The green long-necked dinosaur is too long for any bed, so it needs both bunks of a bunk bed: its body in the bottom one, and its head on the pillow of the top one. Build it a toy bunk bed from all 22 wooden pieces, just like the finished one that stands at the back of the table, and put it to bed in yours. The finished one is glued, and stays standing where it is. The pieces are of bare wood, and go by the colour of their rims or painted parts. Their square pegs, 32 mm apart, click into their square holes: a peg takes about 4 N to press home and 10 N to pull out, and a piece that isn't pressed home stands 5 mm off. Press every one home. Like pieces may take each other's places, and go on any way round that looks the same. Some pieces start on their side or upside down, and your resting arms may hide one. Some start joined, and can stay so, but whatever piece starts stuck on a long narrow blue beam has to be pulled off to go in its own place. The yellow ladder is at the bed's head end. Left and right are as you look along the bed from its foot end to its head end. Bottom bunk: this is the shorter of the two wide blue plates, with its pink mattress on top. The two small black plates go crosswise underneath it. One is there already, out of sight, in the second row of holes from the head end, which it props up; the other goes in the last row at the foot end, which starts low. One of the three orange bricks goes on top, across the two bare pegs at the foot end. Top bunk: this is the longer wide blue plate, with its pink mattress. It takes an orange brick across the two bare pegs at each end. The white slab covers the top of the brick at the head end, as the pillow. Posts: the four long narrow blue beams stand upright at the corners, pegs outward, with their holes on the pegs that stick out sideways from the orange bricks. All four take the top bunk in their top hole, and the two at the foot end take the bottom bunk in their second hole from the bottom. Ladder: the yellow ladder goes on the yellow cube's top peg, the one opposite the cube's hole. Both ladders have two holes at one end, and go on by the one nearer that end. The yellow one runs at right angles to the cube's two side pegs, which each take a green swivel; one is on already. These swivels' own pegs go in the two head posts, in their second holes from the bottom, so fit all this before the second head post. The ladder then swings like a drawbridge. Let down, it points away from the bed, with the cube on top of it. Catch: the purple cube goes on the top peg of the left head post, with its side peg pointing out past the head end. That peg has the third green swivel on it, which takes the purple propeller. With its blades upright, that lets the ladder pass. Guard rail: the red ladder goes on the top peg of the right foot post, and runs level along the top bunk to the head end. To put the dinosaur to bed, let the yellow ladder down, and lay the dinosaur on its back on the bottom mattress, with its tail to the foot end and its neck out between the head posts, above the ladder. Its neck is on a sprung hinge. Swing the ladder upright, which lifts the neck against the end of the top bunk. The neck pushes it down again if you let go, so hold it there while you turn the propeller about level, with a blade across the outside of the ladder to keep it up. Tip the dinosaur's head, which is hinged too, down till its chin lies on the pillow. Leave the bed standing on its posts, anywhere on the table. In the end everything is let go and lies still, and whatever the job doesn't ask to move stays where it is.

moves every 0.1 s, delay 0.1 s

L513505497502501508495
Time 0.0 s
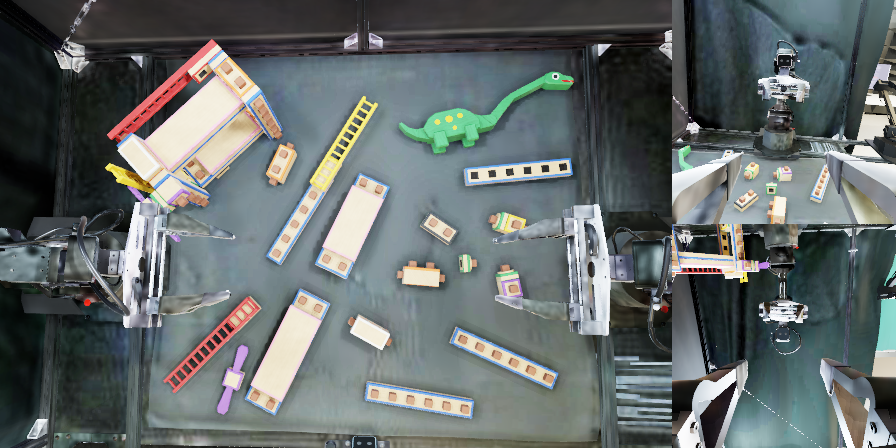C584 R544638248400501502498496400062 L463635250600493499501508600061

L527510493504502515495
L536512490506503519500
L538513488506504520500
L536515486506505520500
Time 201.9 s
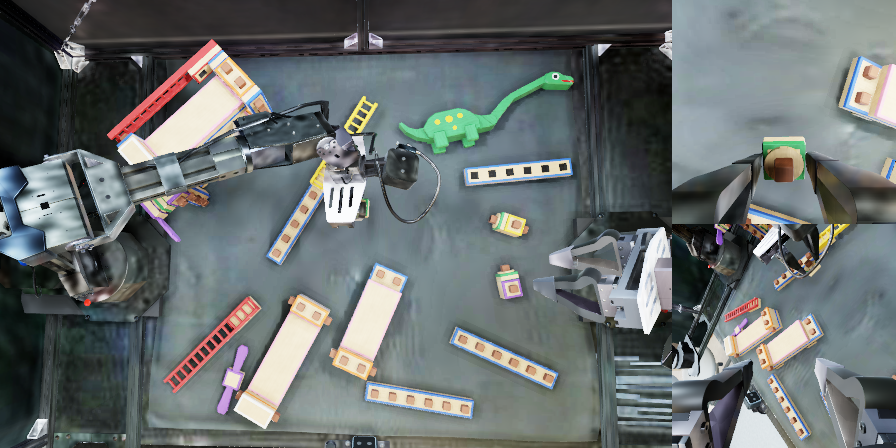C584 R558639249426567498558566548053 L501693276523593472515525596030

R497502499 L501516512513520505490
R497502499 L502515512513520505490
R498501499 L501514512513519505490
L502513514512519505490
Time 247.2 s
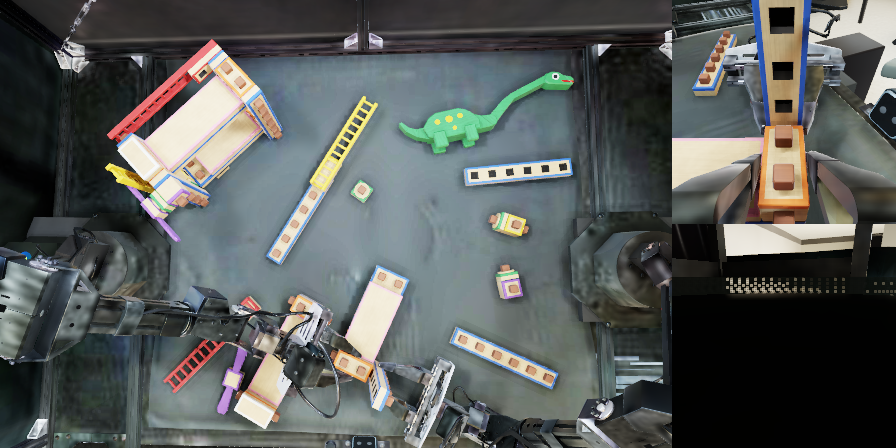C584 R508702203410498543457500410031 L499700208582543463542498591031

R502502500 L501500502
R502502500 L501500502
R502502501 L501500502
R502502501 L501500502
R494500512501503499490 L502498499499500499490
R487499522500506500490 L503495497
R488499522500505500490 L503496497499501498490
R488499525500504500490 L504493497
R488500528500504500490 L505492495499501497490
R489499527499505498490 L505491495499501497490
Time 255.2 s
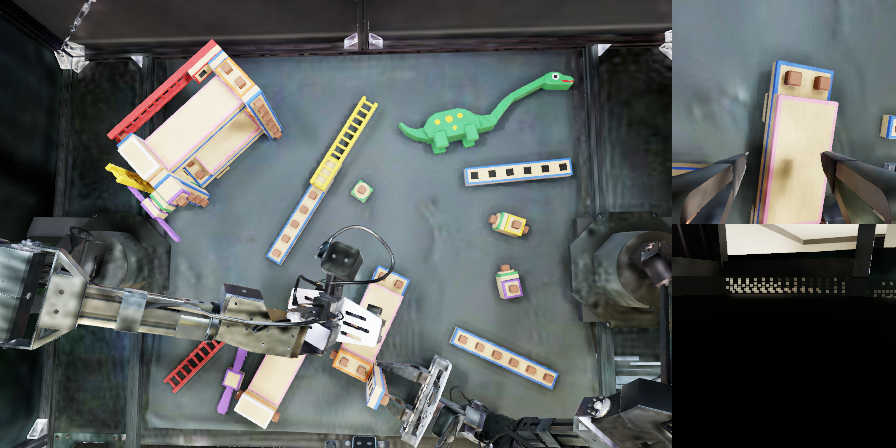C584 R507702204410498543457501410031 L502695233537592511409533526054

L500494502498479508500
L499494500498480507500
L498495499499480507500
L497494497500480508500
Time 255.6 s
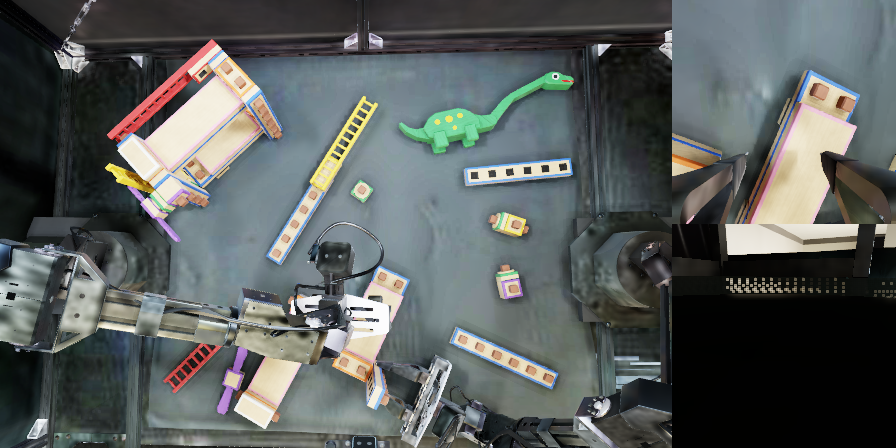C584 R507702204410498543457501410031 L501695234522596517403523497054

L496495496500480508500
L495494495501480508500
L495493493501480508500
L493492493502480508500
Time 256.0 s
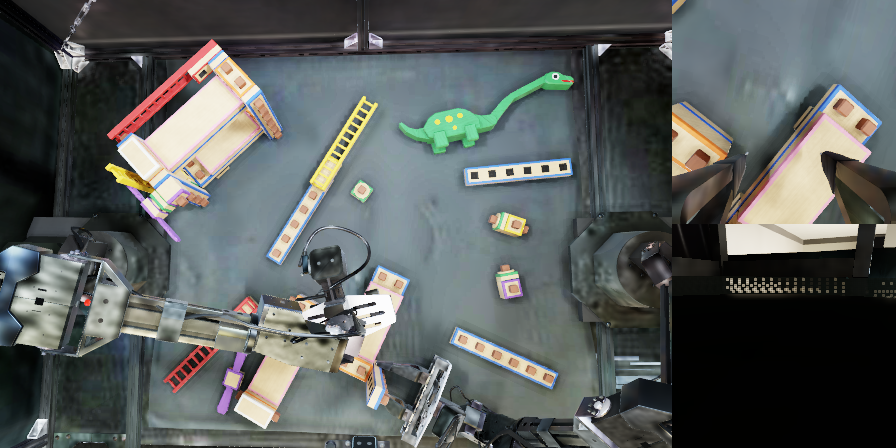C584 R507702204410498543457501410031 L499695234508598520404513474054

L492492493502480508500
L492491492503480508500
L491491492504480508500
L491490492504481508500
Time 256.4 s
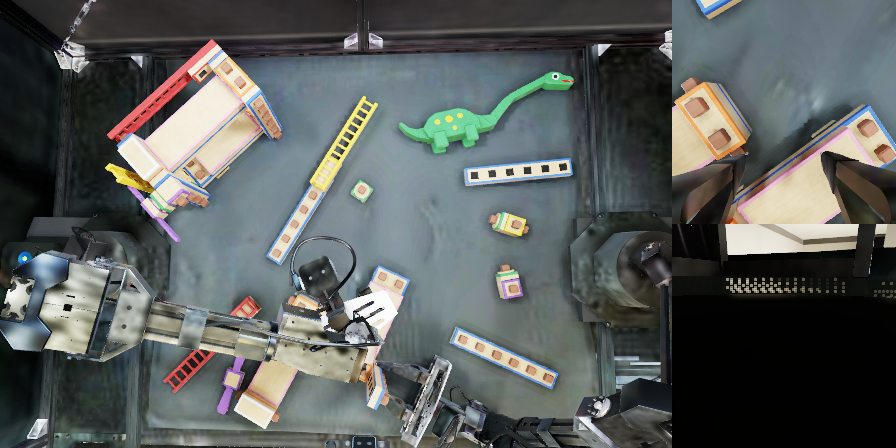C584 R507702204410498543457501410031 L496695232491597522413504450054

L490488491505481508500
L489487492506481509500
L489486491506481509500
L488486490507481509500
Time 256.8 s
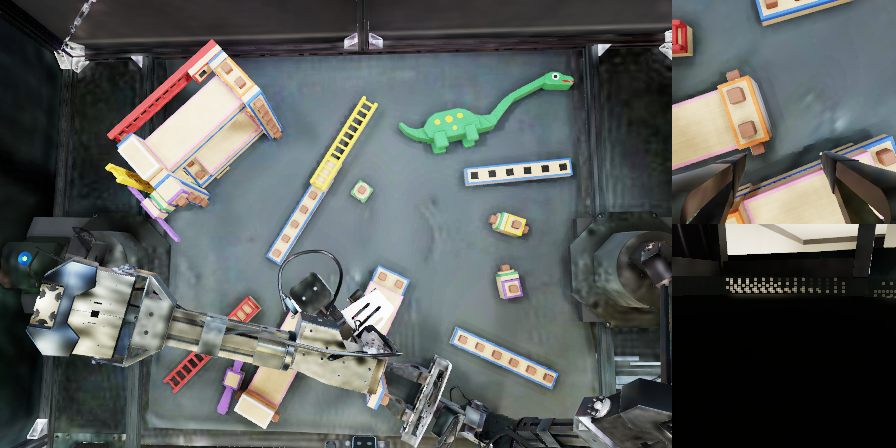C584 R507702204410498543457501410031 L492693230473593524430498428054

L489485491508482508500
L492487492506488505500
L493492495504493503500
L494497497503495502500
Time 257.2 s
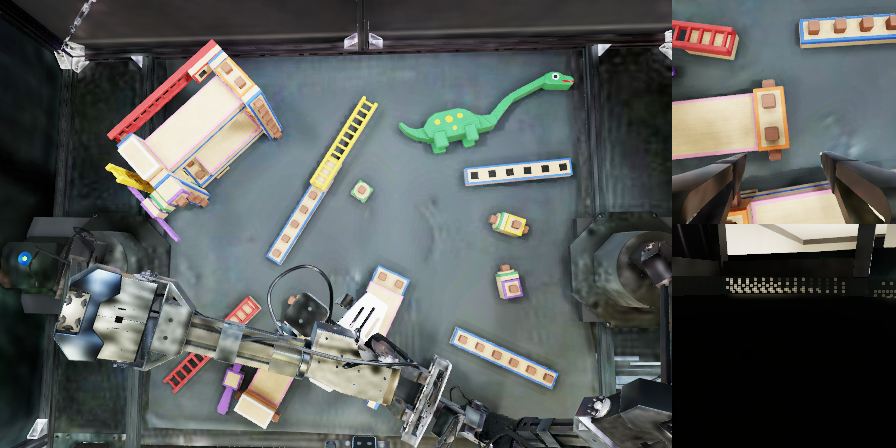C584 R507702204410498543457501410031 L489691228461589524444498417054

L494498498502496501500
L493499499502496502500
L491500499503496502500
L491501499503496502500
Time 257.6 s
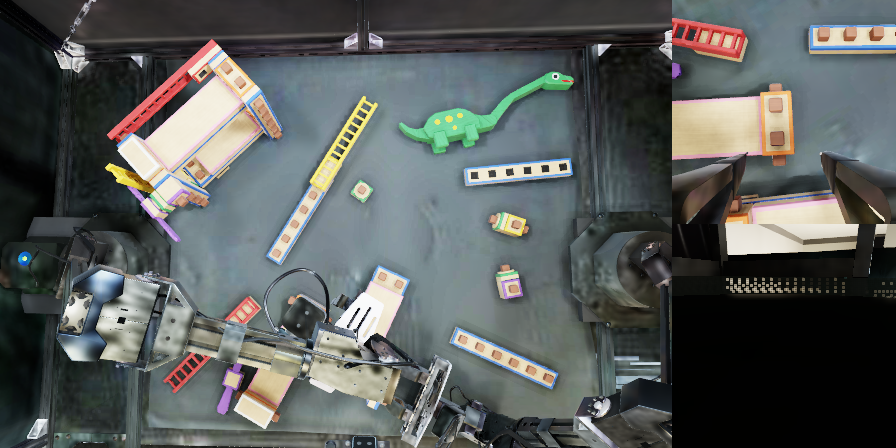C584 R507702204410498543457501410031 L487692228458588524448498415054

L493499499503497502500
L496497498
L497496498
L498495498
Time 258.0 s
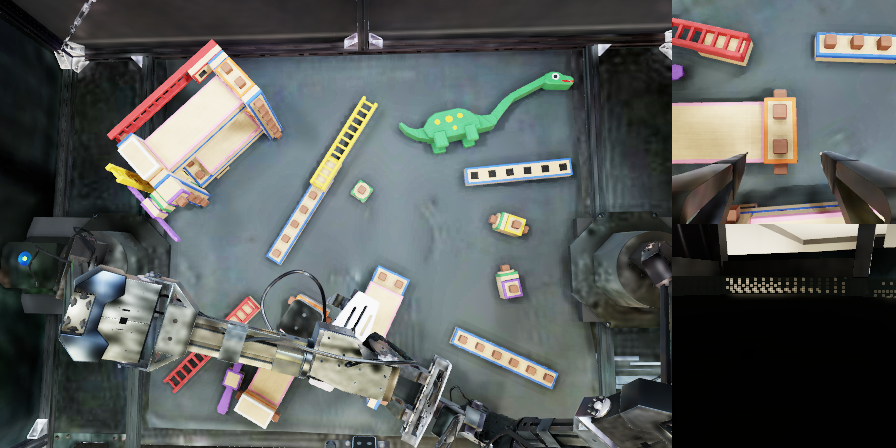C584 R507702204410498543457501410031 L486693228456587524450499413054

L498494498
L498494498
L499495498
L501496499
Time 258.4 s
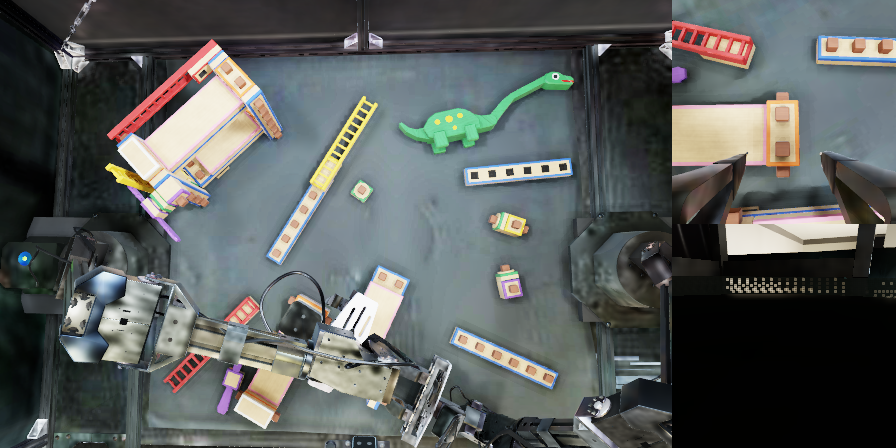C584 R507702204410498543457501410031 L485693228455586525450499413054

L501496500
L502496500
L501497500
L501497500
L501497500
L501498500
hold
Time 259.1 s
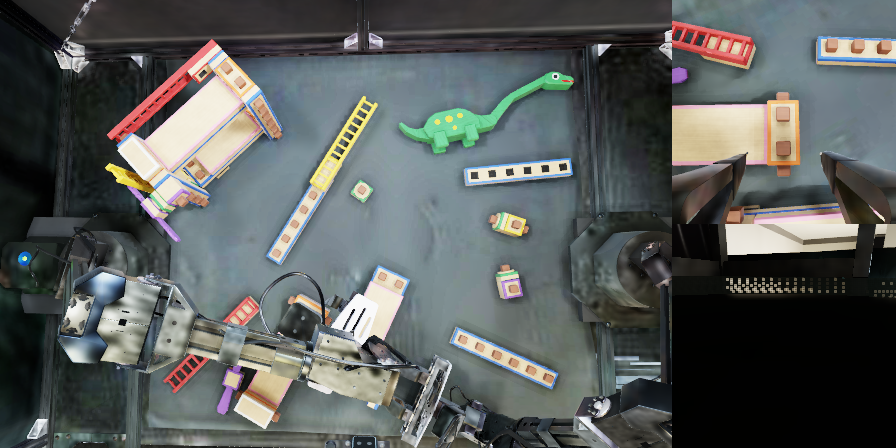C584 R507702204410498543457501410031 L485692228456586525450499413054

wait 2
L495509502
L491517504
L491517504
L491516505
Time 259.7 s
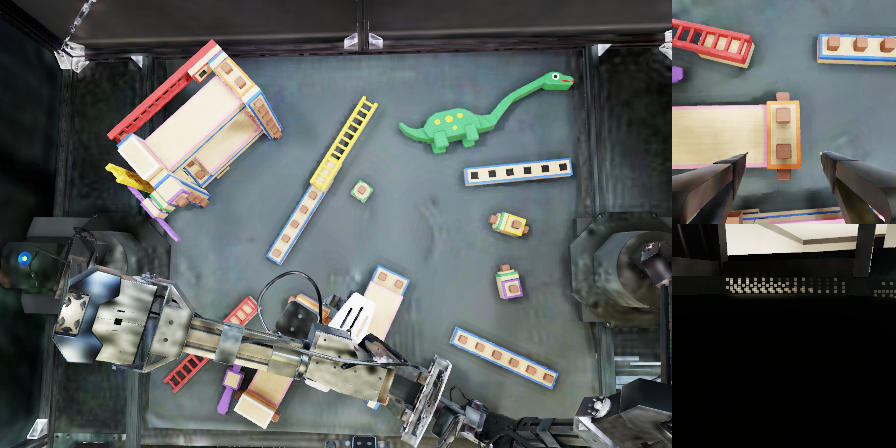C584 R507702204410498543457501410031 L484696228457587525450500414054

L491516505
L491515505
L492514505
L493510504
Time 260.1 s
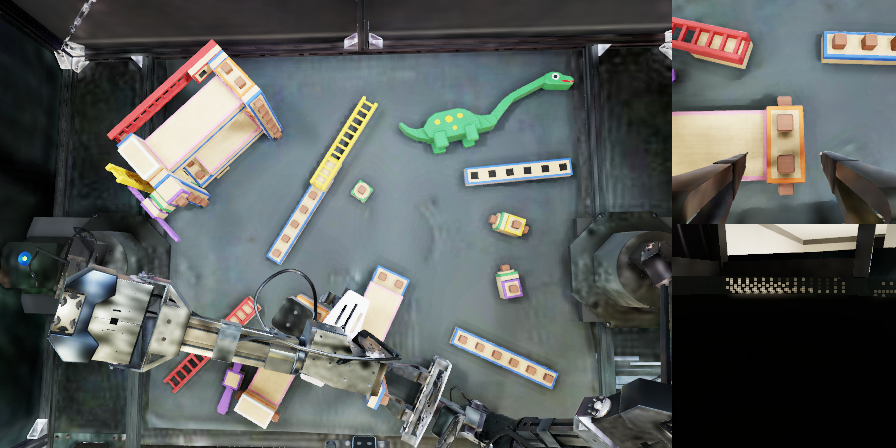C584 R507702204410498543457501410031 L482699229457587525449500414054

L494510505
L493509505
L493510505
L493511505
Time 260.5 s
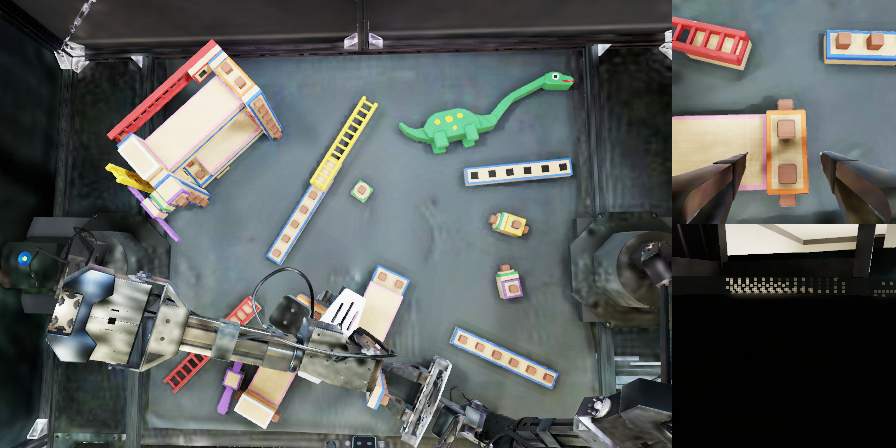C584 R507702204410498543457501410031 L481702230457587525449500414054

L495508505
L496505504
L497503504
L497503504
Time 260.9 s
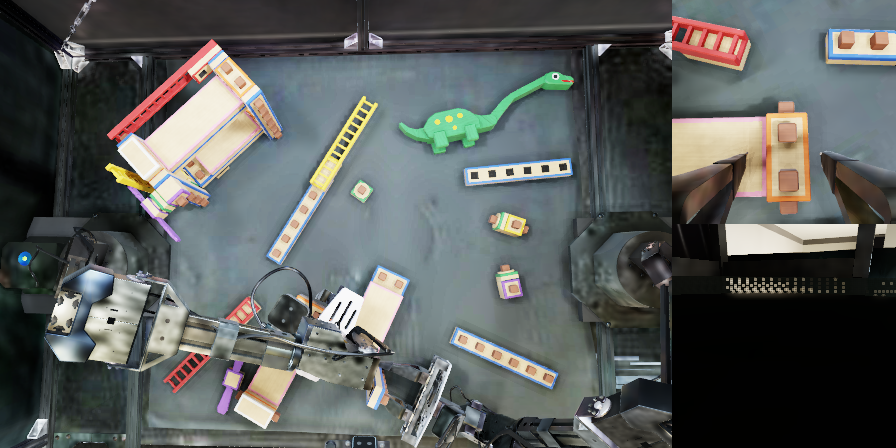C584 R507702204410498543457501410031 L480703230457587525449500414054

L497503504
L497504504
L498503504
L498502503500499500460
L499501501499499500460
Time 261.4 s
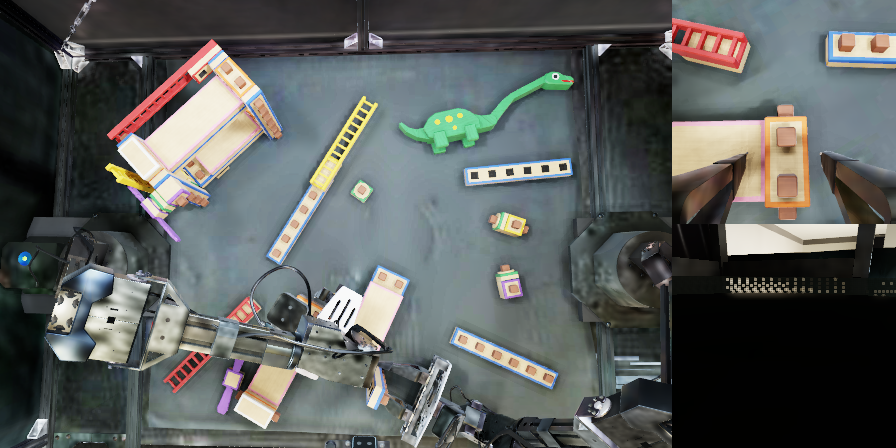C584 R507702204410498543457501410031 L480704231456586525450500413041

L500500501499500500460
L500500499499500500470
L500500500500500500470
L500500500500500500470
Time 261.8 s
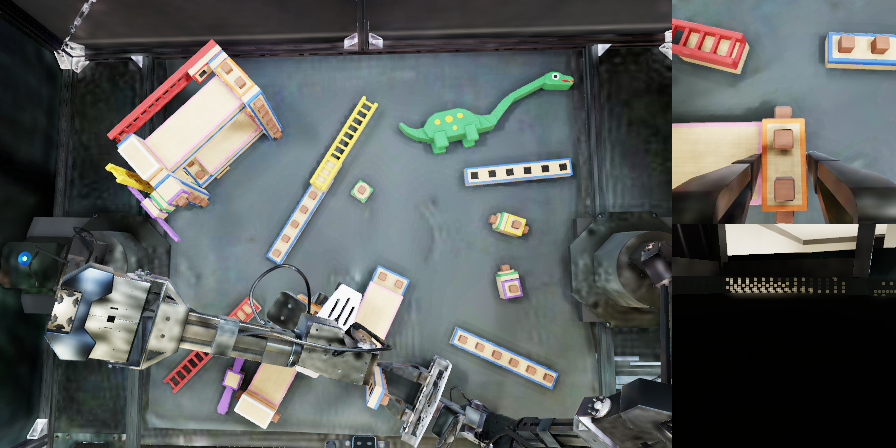C584 R507702204410498543457501410031 L480704231456586525450500413031

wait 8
R501499498500499500524 L500491500
R501499498500499500524 L501482500
R501479499499500498522 L501470499499501499490
R501456500498501498506 L502461499
R500444499497501498500 L504467499495507497490
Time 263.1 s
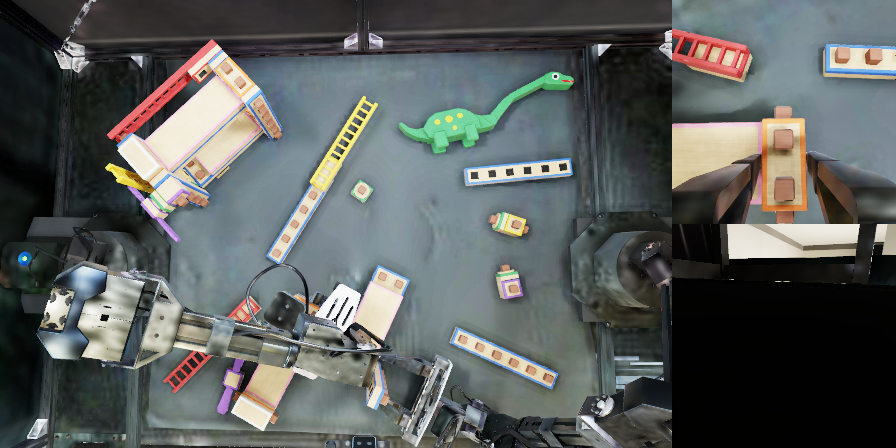C584 R507698204410502544457503410055 L479697231456586525450500413031

R500445499496500499500 L505476499492512497490
R500453499497500499500 L506484500492513497490
R500454499497501499500 L506488500492513496490
R500453499497501499500 L504491501492513496490
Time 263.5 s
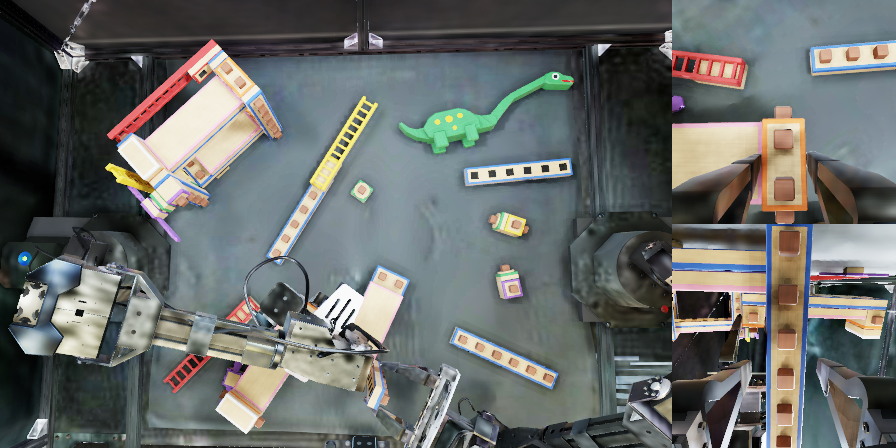C584 R507683204411506544456503410055 L480691231462590523439494421031

R500454499496501499500 L504493500492513496490
R500467498496500500500 L504493500492516496490
R499479497497500502500 L505493501491518495490
R498487497498500502500 L505492501491520494490
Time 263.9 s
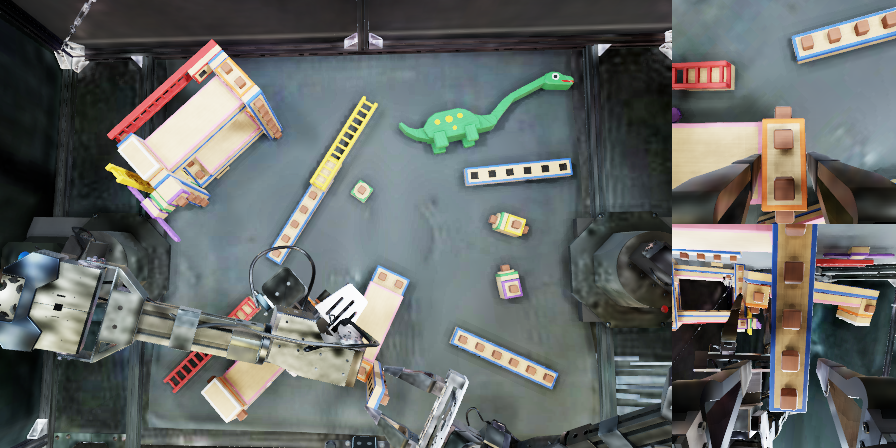C584 R507674205411510545455503411055 L482689232471593520424490435031

R498489497498500503500 L505491502491520494490
R498489497498500503500 L505491501492521494490
R498489497498500503500 L506490501493521493490
R499491497499499502460 L506491501494521493490
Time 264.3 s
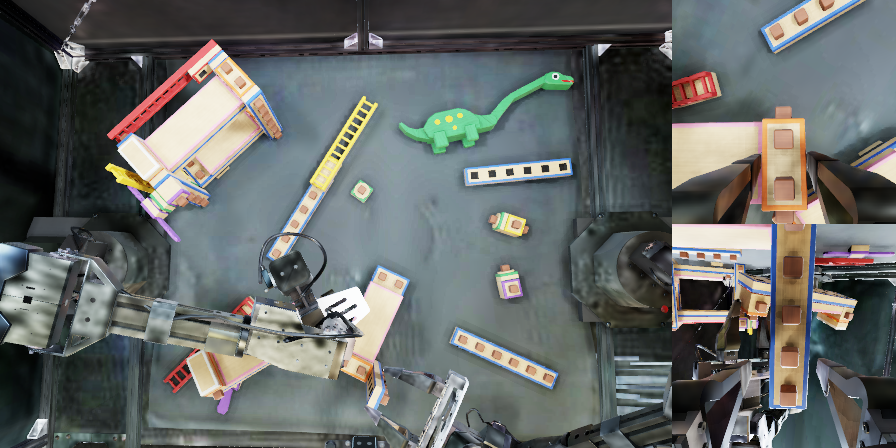C584 R507673204411510545455502411055 L483686232482597516410490458031

R500494498499499502460 L506491501494521493490
R500497498500500501460 L506491501495521493490
R500499498500500501470 L506490502495521492490
R500499499500500501470 L505490501496521492490
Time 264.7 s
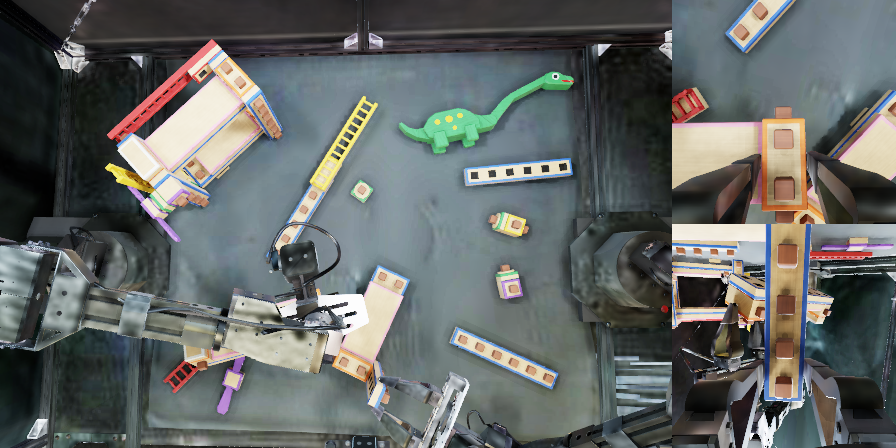C584 R507671204411509545455501411031 L484683232492599512402495480031

R500500499500499500470 L505490501497521492490
R500502499 L505491501498522492490
R500504499 L505491500498522492490
R500504499 L505491500499521492490
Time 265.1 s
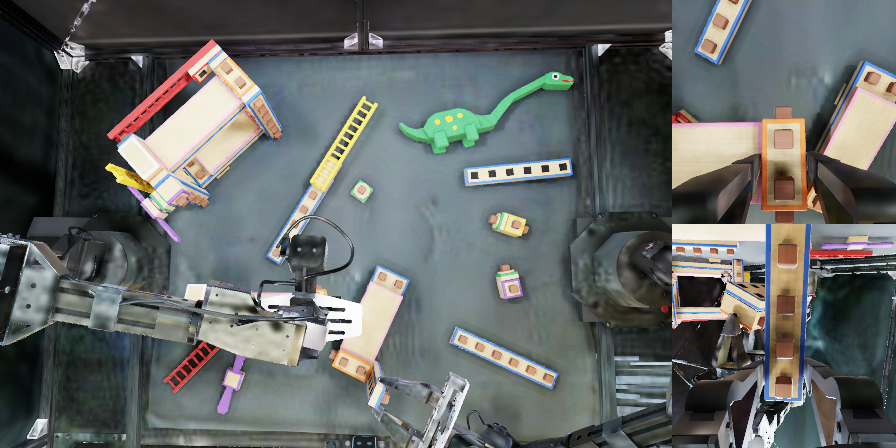C584 R507671204411509545455501411031 L485679233504600509400504507031

R500503500 L506491499499521492490
R500504500 L506491498500522492490
R500503499 L506491498500522492490
R500504500 L505492497500522492490
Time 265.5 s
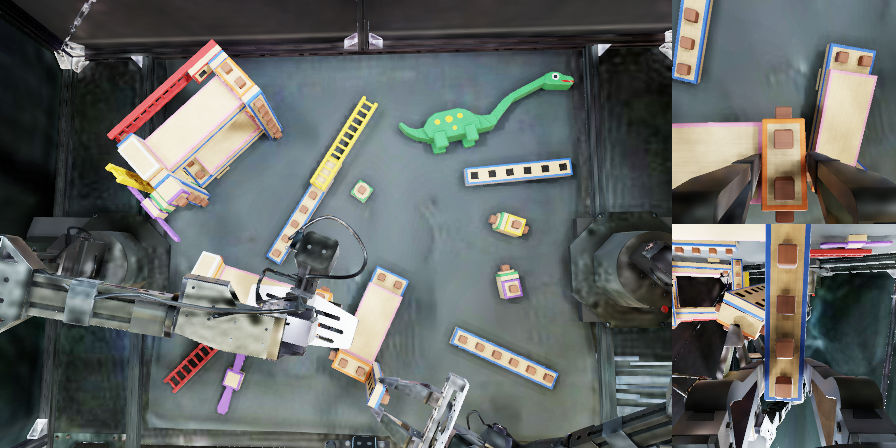C584 R507671204411508544455500411031 L485676232516599504408514536031

R500504500 L505492497501522492490
R500504500 L505492496501521492490
R501504500 L505492495502521492490
R501503500 L506493494502522492490
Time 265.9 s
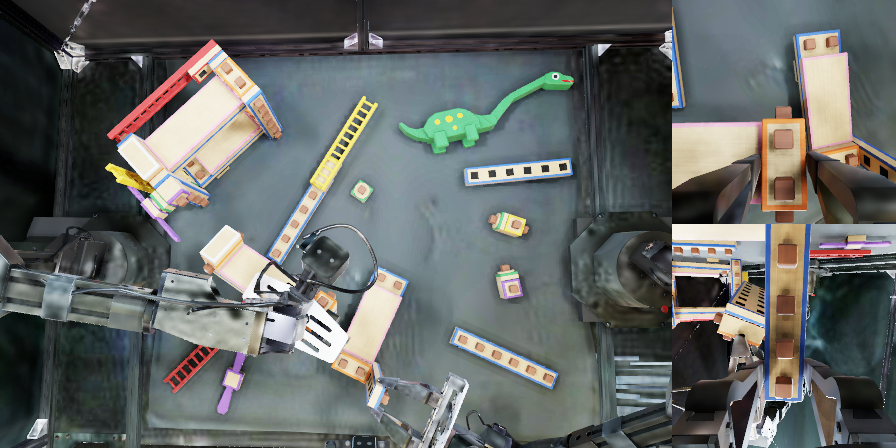C584 R507671204411508544456501410031 L486673231525597500422521559031

R501503501 L506493493502522492490
R501503501 L506493492502522492490
R501502501 L506492492503522491490
R501502501 L506493491503522491490
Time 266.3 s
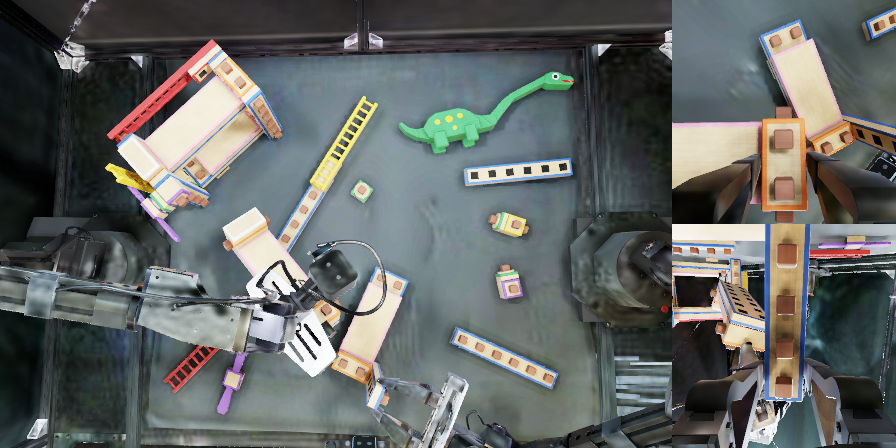C584 R507671204410508544456501410031 L486671230532594494443525578031

R501502501 L506494490503522491490
L506494488503522492490
L506494487503522492490
L506494486503522491490
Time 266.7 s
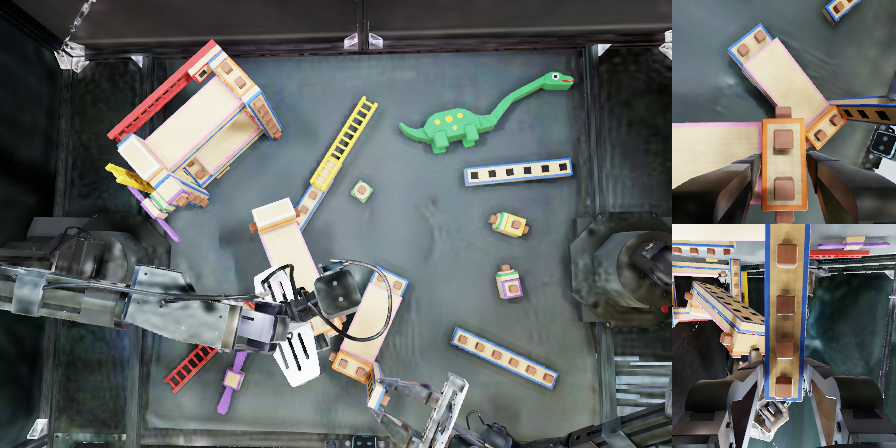C584 R507672204410508544456501410031 L487669227537592489464525590031

L506494485504522491490
L506494484504522491490
L505494482504523491490
L505494481504523490490
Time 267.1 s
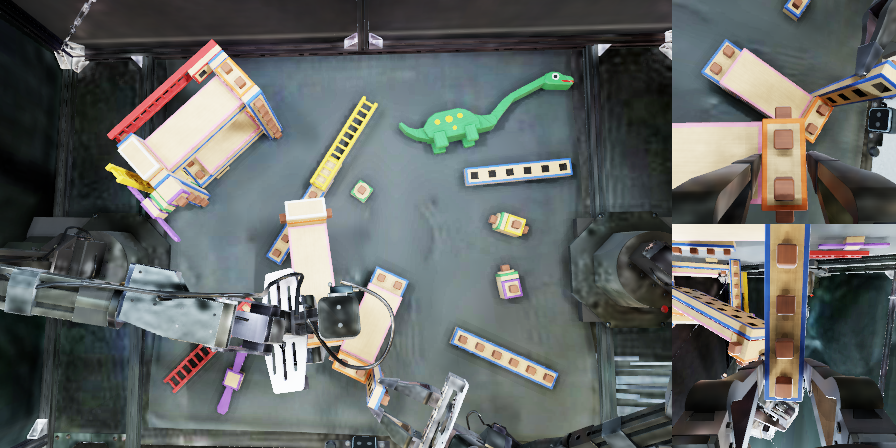C584 R507672203410508544456501410031 L487668224542589482495523597031

L506494481504522489490
L506493481504522489490
L505493482504522489490
L506491482504521488490
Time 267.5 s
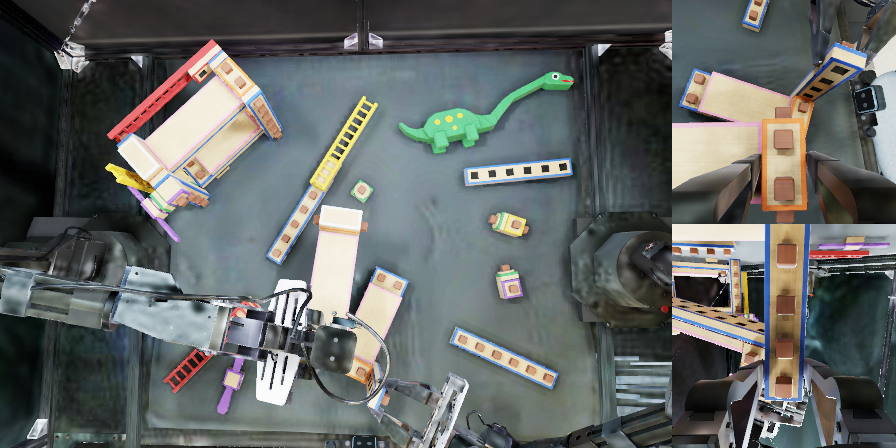C584 R507672203410508544456501410031 L488667220545586476519517597031

L506492482505521488490
L506491482505521487490
L506491482505520487490
L508497484504516489490
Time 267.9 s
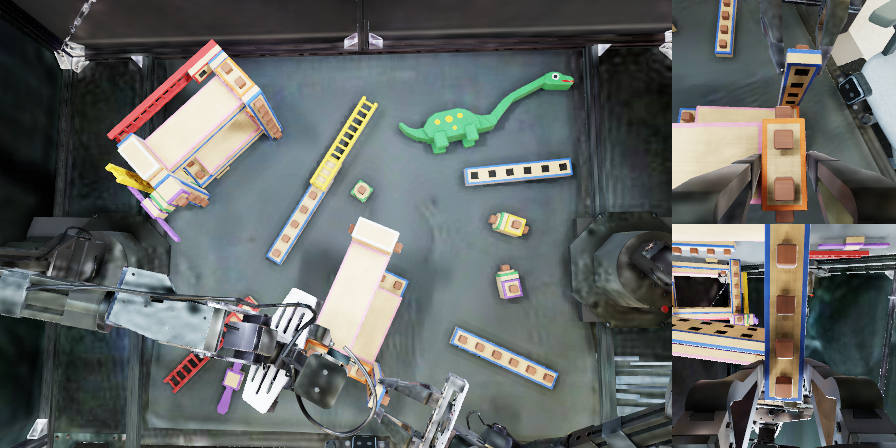C584 R507672203410508544456501410031 L489665216549581469547506588031

L510502485503512491490
L510506487502508493490
L509507489501506496490
L508508491501504498490
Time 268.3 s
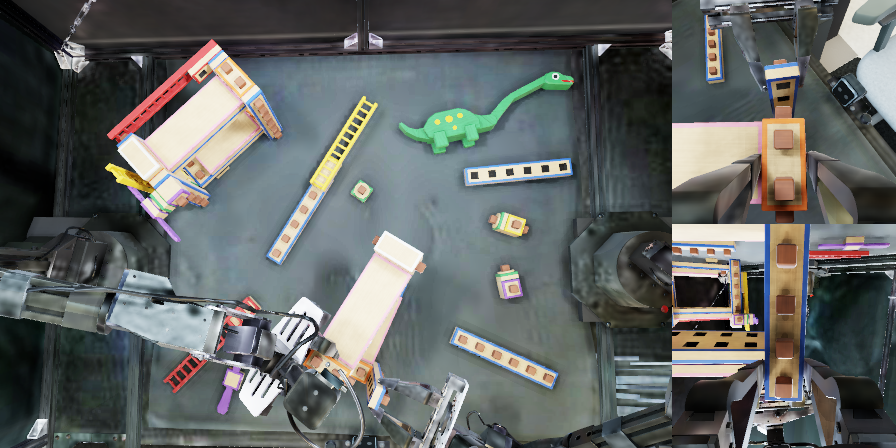C584 R507672203410508544456501410031 L491665214552578465556499583031

L509508492
L509509492
L509510492
L508508492
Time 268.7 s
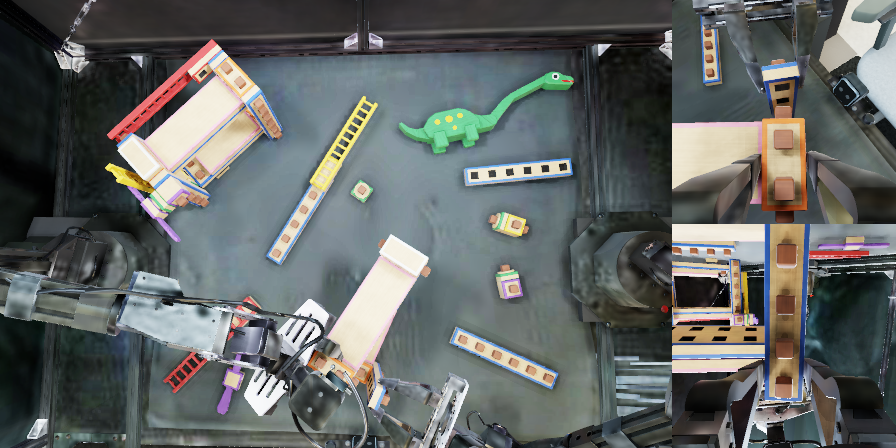C584 R507672203410508544456501410031 L492667213552578465557499582031

L506506492
L505504493
L505503493
L505502494
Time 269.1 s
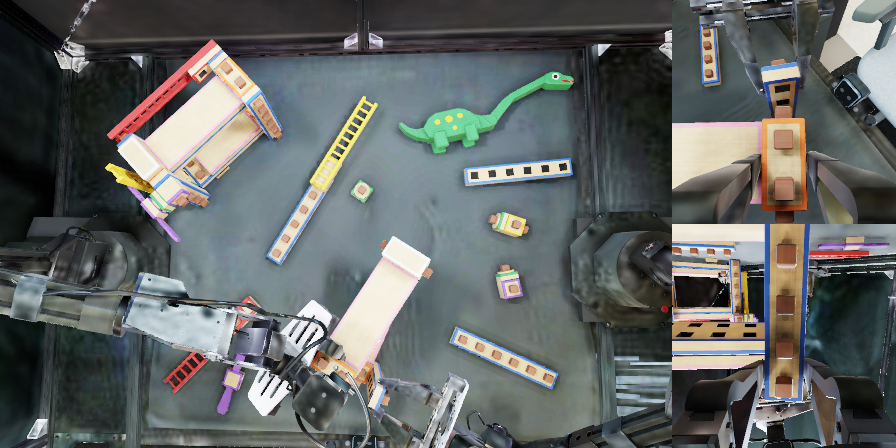C584 R507672203410508544456501410031 L492668213552578465557499582031

L505502494
L504501495
L504499497
L503497498
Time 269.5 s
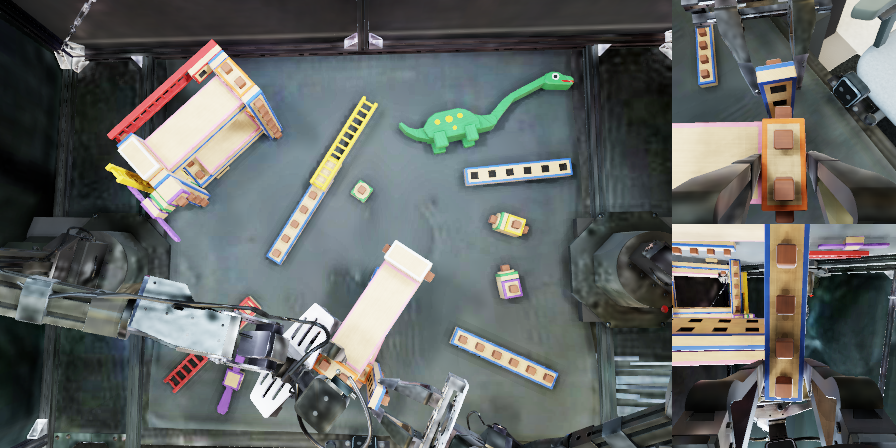C584 R507672203410508544456501410031 L493670212551579465558498581031

L502497499
L502497499
hold
hold
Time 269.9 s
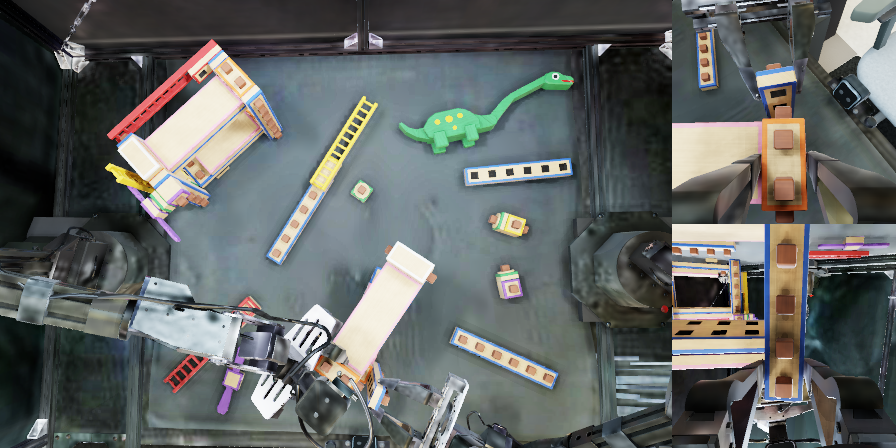C584 R507672203410508544456501410031 L493669212552578465558498581031

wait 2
L501500499500499500490
L503499497501499499490
L504499496501498499490
L505498494
L503499497
